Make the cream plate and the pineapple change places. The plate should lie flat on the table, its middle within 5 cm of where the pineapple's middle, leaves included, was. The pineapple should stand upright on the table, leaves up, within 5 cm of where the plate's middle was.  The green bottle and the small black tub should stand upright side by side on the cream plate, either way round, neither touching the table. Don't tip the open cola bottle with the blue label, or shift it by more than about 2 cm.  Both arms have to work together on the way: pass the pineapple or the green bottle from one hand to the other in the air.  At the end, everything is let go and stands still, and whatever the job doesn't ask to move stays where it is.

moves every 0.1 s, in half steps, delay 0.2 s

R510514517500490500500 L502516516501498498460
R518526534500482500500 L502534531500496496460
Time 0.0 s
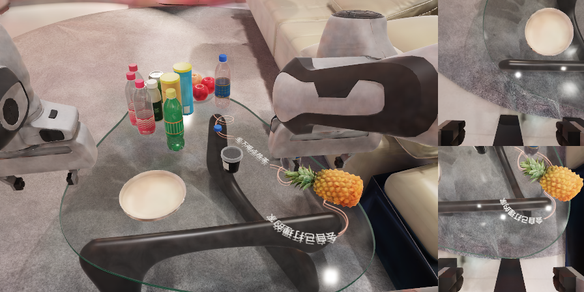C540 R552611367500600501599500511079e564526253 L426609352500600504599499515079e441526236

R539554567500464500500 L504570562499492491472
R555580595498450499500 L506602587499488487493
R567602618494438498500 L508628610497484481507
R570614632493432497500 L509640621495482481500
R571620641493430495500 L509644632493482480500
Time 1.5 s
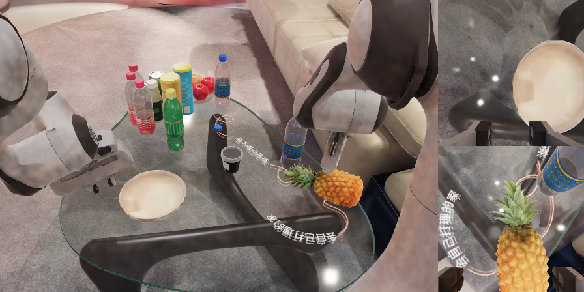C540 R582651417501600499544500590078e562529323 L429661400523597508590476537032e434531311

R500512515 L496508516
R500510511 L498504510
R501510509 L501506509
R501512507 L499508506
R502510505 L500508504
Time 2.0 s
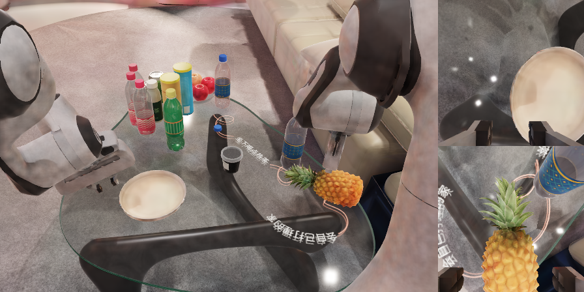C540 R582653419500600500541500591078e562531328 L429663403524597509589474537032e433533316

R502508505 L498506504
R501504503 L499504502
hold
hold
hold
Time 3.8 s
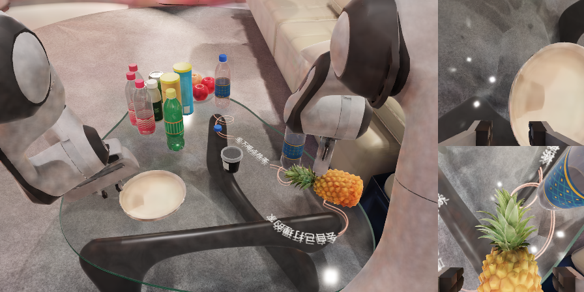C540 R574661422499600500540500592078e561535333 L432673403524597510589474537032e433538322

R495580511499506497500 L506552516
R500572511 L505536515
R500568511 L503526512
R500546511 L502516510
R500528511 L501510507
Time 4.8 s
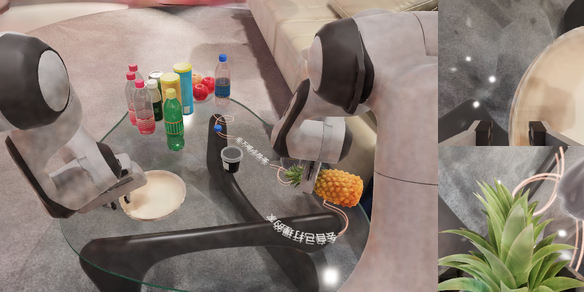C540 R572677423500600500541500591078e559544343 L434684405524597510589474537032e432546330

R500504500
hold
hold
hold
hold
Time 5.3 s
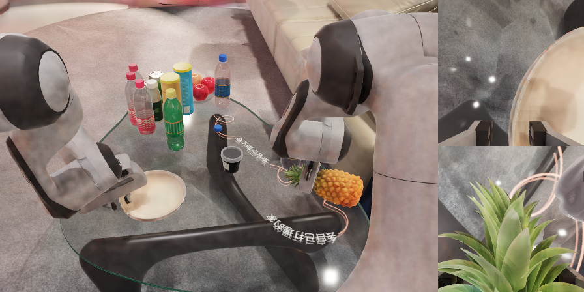C540 R572678423500600500542500591078e559544344 L434684405524597510589474537032e432546330

R500498500500500500460 L500498500500500500468
R500498500500500500460 L500498500500500500468
R500500500500500500460 L500498500500500500483
R500500500500500500460 L499500497500500500494
R501500498500500500460 L499500497500500500494
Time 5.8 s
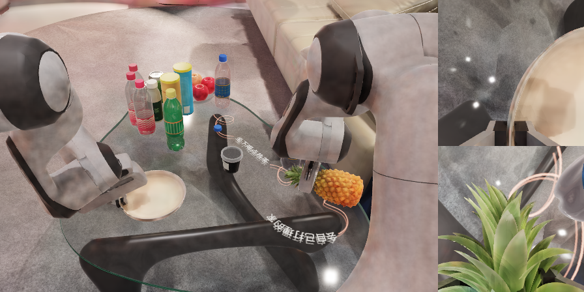C540 R572678423500600500542500591050e559544344 L434684406524597510589474537006e432546330

R501500498500498500460 L499500497500500500494
R503474497 L499474497502500496494
R506450496 L501450498503500493494
R512406492 L534426491502500490494
R519368486 L568406483504500486494
R532340470500492511490 L618422468502502490494
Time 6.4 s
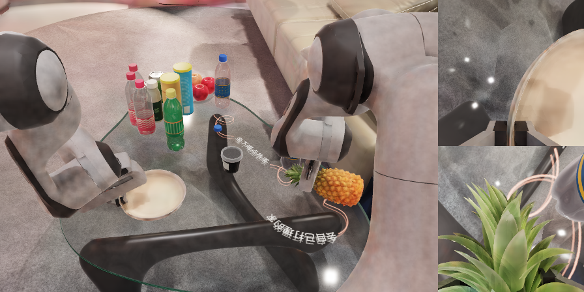C540 R572675425500600501542499591050e560542341 L434682407526596511589472537006e433545329

R545328456503488523490 L654442455501500494494
R558344440509476541490 L674466448
R563366429513468556490 L679480448
R562390426515460563490 L678486454
R556404430515456567490 L672486462
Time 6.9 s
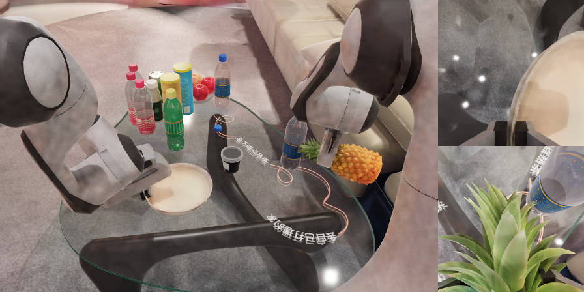C540 R582649423484599506536500593050e566532328 L461674402531594512588467534006e439540324

R545414439512452568490 L670486474
R538416451512450568490 L669488485
R535418465510450567490 L670492498
R536422472510448567490 L673496512
R531438483508456558490 L671500527
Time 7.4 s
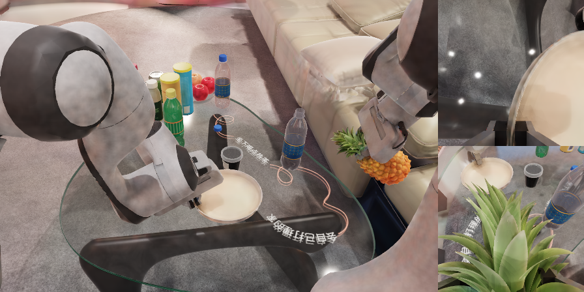C540 R594634411445584502511504599050e575529320 L495673396531594512588467535006e454541322

R525454491508462549490 L672504534
R513474501506474533490 L675504539
R500484504504482521490 L676504540
R491488505503488514490 L678504541
R488484503502490512490 L680502542
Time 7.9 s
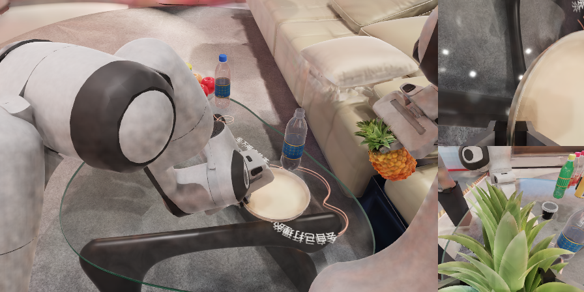C540 R600627408427568493492502600050e582532323 L524672398531594512587466535006e468547322

R488482502502492510490 L659514539498498506495
R488482502503494508490 L639526537498498510495
R491486501504496506490 L588542533496498514495
R496492500 L548550529497498516495
R496496498 L522544525498498514495
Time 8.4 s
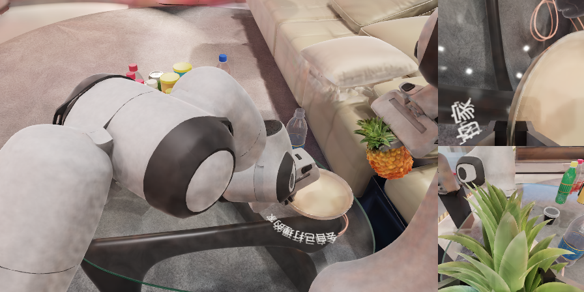C540 R599626409425565491489500599050e583533325 L555676401530595510588468536006e484559322

L510532522500498511495
L510518517501498507495
L510510513499498506494
L509504508499498506494
L508500508499498506494
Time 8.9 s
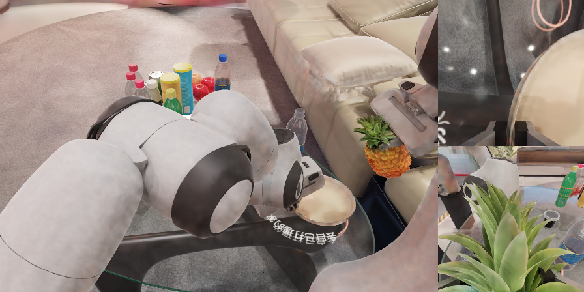C540 R599625409424564491488500599050e583533325 L557684403527596509589472536006e488567323

L507500505499498506494
L505500504499498506495
L503500503499498506495
L503500503499498506495
hold
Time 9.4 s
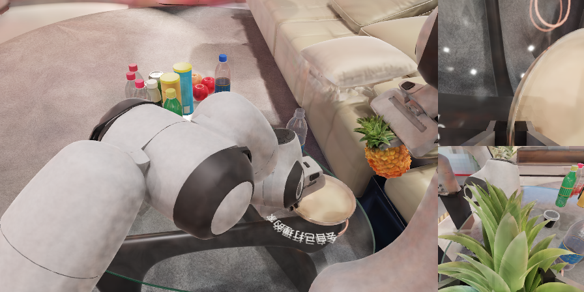C540 R599625409424564491488500599050e583533325 L557684404526596509589473536006e489568323

hold
hold
hold
hold
hold
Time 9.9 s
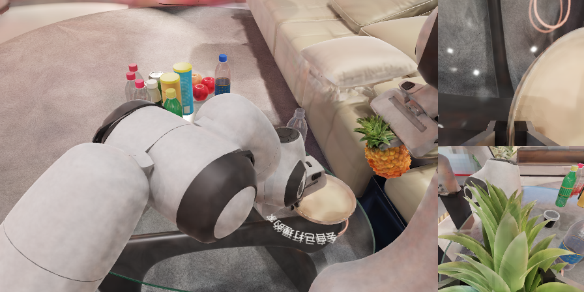C540 R599625409424564491488500599050e583533325 L558684404524597509589475537006e490569323

L500500500500500500523
L500500500500500500523
L500500500500500500520
hold
L502496501
L503496499
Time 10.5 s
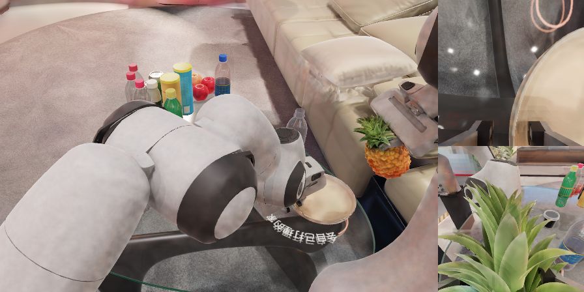C540 R599625408424564491488500599050e583533325 L558684404523597509589475537029e490569323

L501496498
L501472498
L498446499
L487410499
L477380499502502501500
L427370504505508504500
L381372504507512509500
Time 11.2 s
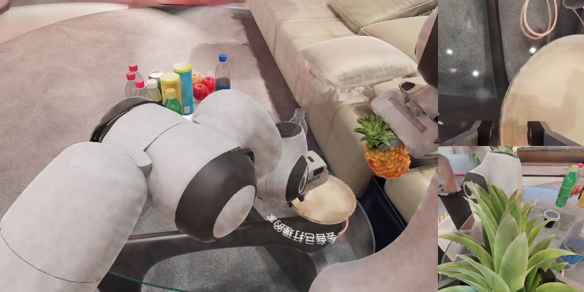C540 R599625408424564491488500599050e583533325 L559676407524596511589474536029e488564322

R473502497498500504490 L342382503508516512500
R448504495498500506490 L322390500510520513500
R395506490497498512490 L317394496511522511500
R356508487497498516490 L319394493511524511500
R327510483497498518490 L324394490511524511500
